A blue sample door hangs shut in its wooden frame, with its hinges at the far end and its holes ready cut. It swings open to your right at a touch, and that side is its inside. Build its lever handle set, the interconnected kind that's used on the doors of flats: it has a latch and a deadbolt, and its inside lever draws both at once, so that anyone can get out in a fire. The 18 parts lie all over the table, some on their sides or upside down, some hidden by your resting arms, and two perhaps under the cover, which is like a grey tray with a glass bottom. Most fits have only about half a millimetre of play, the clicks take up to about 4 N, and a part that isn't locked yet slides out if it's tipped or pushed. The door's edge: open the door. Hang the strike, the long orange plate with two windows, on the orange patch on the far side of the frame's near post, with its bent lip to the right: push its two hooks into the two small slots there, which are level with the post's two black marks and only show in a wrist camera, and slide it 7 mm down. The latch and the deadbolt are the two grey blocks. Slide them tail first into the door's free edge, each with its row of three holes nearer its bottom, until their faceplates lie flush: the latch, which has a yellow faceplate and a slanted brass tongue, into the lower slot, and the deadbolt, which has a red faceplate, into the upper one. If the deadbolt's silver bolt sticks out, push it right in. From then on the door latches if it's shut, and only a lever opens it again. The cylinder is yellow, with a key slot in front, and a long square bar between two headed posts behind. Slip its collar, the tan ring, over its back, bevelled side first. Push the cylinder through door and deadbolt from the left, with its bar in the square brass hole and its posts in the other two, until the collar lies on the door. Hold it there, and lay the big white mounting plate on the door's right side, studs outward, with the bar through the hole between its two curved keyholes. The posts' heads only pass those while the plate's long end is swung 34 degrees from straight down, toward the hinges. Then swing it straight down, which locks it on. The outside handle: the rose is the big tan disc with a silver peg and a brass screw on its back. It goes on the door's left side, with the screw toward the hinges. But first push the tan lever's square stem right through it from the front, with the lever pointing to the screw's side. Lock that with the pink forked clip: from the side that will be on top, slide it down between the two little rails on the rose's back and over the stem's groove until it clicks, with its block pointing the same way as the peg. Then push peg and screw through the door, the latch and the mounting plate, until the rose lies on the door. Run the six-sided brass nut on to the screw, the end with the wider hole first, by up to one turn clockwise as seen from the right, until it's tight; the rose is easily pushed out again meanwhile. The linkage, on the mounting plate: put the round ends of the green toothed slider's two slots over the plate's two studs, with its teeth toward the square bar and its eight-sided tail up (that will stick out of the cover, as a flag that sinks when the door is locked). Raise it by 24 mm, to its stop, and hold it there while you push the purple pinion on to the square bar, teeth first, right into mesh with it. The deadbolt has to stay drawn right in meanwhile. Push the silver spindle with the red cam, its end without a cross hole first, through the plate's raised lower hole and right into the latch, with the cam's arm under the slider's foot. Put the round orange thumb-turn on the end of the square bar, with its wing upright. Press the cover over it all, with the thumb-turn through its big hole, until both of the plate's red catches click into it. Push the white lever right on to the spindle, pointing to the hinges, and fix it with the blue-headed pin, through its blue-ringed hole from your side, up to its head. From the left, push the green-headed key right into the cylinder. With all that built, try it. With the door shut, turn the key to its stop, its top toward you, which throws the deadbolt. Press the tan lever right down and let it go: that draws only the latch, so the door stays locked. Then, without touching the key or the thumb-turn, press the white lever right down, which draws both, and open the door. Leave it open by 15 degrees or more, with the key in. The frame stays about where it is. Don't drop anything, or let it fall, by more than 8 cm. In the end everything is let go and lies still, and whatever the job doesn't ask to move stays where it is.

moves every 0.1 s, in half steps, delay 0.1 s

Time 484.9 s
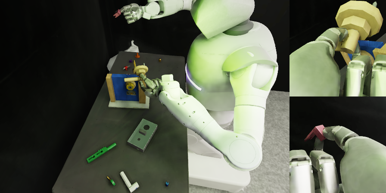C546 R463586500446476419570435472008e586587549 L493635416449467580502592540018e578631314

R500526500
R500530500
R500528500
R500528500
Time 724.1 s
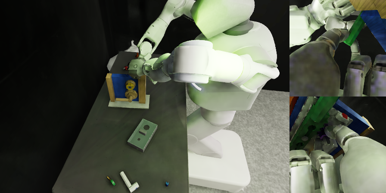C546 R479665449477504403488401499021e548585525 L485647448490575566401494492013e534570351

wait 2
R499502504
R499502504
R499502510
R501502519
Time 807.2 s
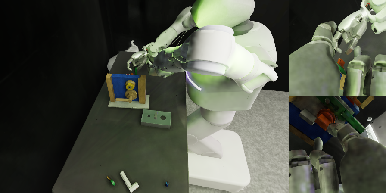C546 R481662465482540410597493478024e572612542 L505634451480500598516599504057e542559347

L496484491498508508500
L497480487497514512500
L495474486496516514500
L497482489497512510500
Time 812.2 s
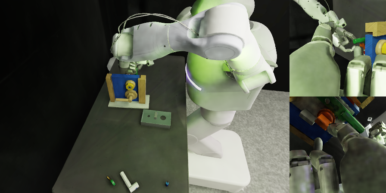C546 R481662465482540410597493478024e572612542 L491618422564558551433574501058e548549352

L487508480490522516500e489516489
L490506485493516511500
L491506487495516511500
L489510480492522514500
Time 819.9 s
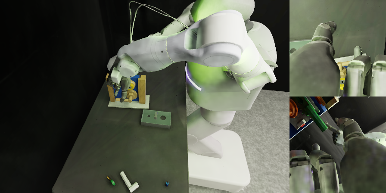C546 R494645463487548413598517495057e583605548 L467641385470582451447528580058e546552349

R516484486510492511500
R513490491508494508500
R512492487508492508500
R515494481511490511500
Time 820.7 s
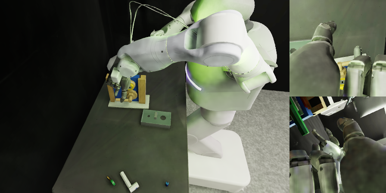C546 R500641456489558419595531509057e583604549 L467641385470582451447528580058e546552349

R514500477513488512500
R511500482510490509500
R511502480510492509500
R514506477513492512500
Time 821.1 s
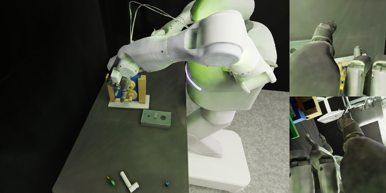C546 R503642452490565425590537520057e582603548 L467641385470582451447528580058e546552349

R515506475515490512500
R511504482512490509500
R509506482510492509500
R512508476511490511500
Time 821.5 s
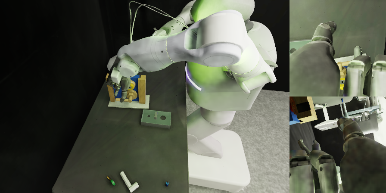C546 R505643448490570430586542529057e580603548 L467641385470582451447528580058e546552349

R513508474513490512500
R510506480512492509500
R510508480512492509500
R510512478512490509500
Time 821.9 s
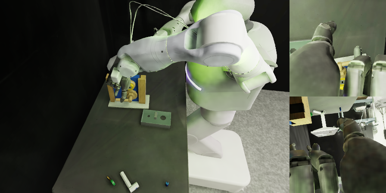C546 R508645443488576436580545540057e577604546 L467641385470582451447528580058e546552349

R511512476514490510500
R510510480512490509500
R510510480512490509500e487512493
R510514478512490509500e484514492
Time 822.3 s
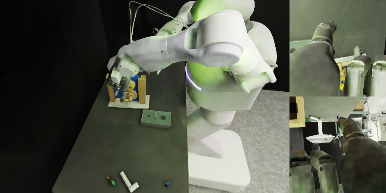C546 R510647438487581443573546549057e573604545 L467641385470582451447528580058e546552349

R511516476512492509500
R509514475514492510500
R508514477512490509500
R508516477512490509500
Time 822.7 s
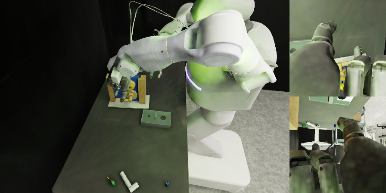C546 R512650434485585450567546558057e570606543 L467641385470582451447528580058e546552349

R508516479512490509500
R508516477512490509500
R504512485509494506500
R504512485507494506500
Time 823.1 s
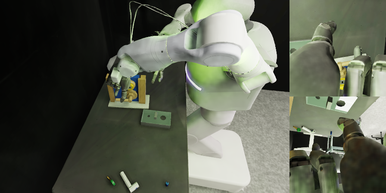C546 R514654429483588456559545567057e565607540 L467641385470582451447528580058e546552349

R505516483511494507500
R506518479513492507500
R506518479512492509500
R505514483509492506500
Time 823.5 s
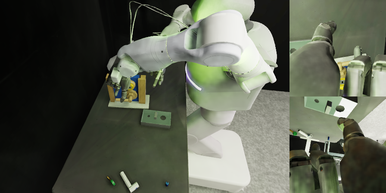C546 R515657426480590462554542573057e561607537 L467641385470582451447528580058e546552349

R505514483509492506500
R503518480511492507500
R503520480511492507500
R505520481511492507500
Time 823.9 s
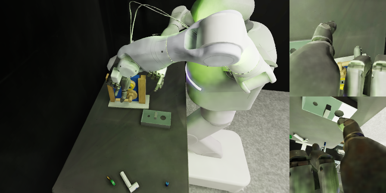C546 R516660422478592467548540578057e557608534 L467641385470582451447528580058e546552349

R505520481511492507500
R501510488507496504500
R501512488505496503500
R502518484509494506500
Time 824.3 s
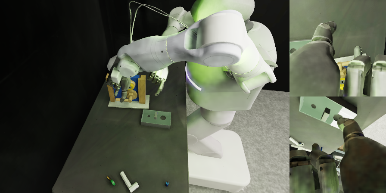C546 R517664419476593472542536583057e553609530 L467641385470582451447528580058e546552349

R503522480511494507500
R503520480511494507500
R503520482509492506500
R502514486507494504500e479484478
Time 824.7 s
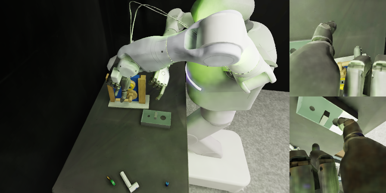C546 R517669415472594478537531587057e549609525 L467641385470582451447528580058e546552349

R502516486507494504500e476478475
R501518482509494506500
R503520480511492507500
R503520480511492507500
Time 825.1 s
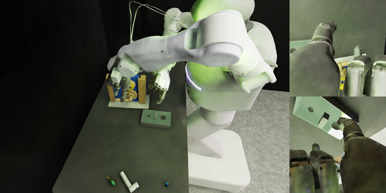C546 R518673412470594483532527591057e544607520 L467641385470582451447528580058e546552349

R503520482509492506500
R504516486507494504500e477476469
R504514486507496504500e478470467
R500512485507496506500
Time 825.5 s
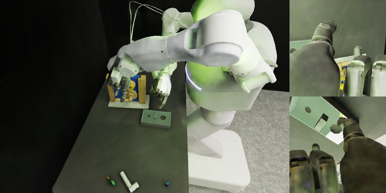C546 R518677409467594487527522594057e540605513 L467641385470582451447528580058e546552349

R501514488507494504500
R501512490507494504500
R503510490505496503500e485478471
R503510490503498503500e485474471
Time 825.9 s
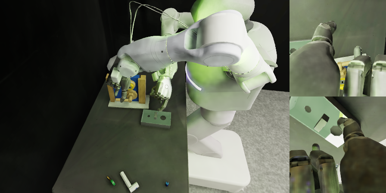C546 R519680406465593491523518596057e537603508 L467641385470582451447528580058e546552349

R501508490503496503500
R502508492503496503500
R500506494503498503500
R499506496e492484481
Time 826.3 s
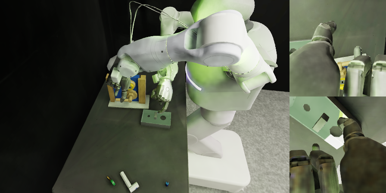C546 R519682405464593492520516597057e535600504 L467641385470582451447528580058e546552349

R502506494504498501500e493480480
R500504494
R501504496504498501500
R501506496
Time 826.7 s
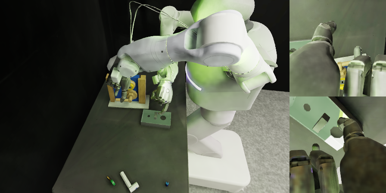C546 R519683404463593494520514597057e534598501 L467641385470582451447528580058e546552349

R502506494501498502500
R502506494503496503500e495484480
R501506496e494482478
R500504494
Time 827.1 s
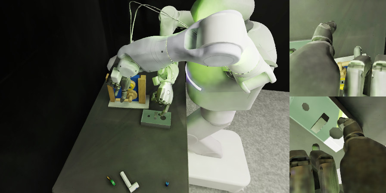C546 R519684403462592495518512598057e533597498 L467641385470582451447528580058e546552349

R500504494501498502500
R502504494503498503500
R501504496
hold
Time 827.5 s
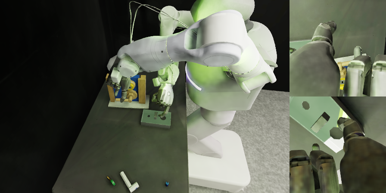C546 R520685402461592496516511598057e533596495 L467641385470582451447528580058e546552349

hold
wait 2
R492510500
R484520498
R485522496
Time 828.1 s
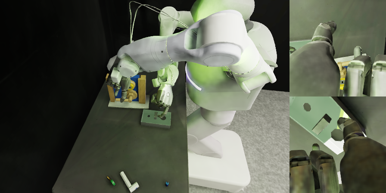C546 R518687402460592497516511598057e532597495 L467641385470582451447528580058e546552349

R485522496500502500500
R490514497
R494510498
R490512497
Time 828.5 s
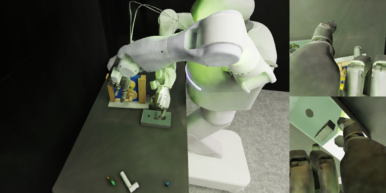C546 R515690401460592497518511598057e532599493 L467641385470582451447528580058e546552349

R490512497e497498489
R494510498e499496489
R496504499498500499491
R498502499499500498491
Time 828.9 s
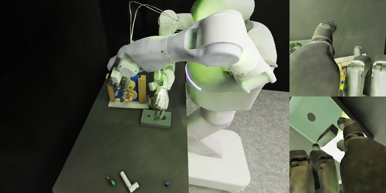C546 R514693401460592497517511598056e532600491 L467641385470582451447528580058e546552349

R500502500501500498492
hold
hold
hold
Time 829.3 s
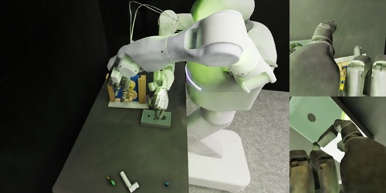C546 R513693401461592497517511598046e532600491 L467641385470582451447528580058e546552349

R500500500500500500490
R500500500500500500490
hold
hold
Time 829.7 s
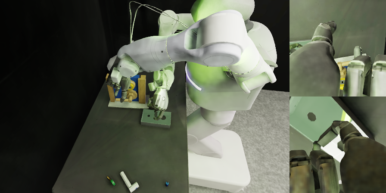C546 R513693401461592497517511598039e532600491 L467641385470582451447528580058e546552349

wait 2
R500500500500500500464
R500500500500500500464
R500500500500500500464
hold
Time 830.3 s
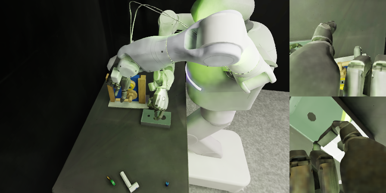C546 R513693401461592497517511598039e532600491 L467641385470582451447528580058e546552349

hold
R500488500
R500476500
R498478499
R498478499
R500472500
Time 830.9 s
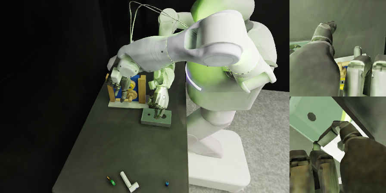C546 R514689401461592497517511598039e532598492 L467641385470582451447528580058e546552349

R498470499
R498476499
R498476501
R498474501
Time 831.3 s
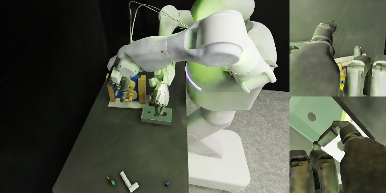C546 R514684401461592497517511598039e532594493 L467641385470582451447528580058e546552349

R498478499
R500490500
hold
hold
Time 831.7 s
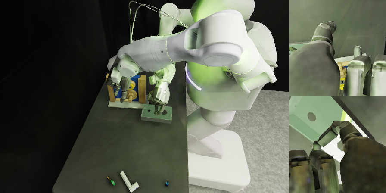C546 R514681401461592497517511598039e532592494 L467641385470582451447528580058e546552349

hold
R499488502498502499490
R503476505497504497490
R502472507
R505478514495506495490
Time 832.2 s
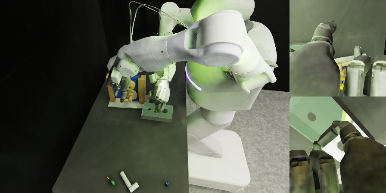C546 R514678401462592496519512597039e533591497 L467641385470582451447528580058e546552349

R508482519492510490490
R509484521493512488490
R507488514494510492490
R504490516494510492490
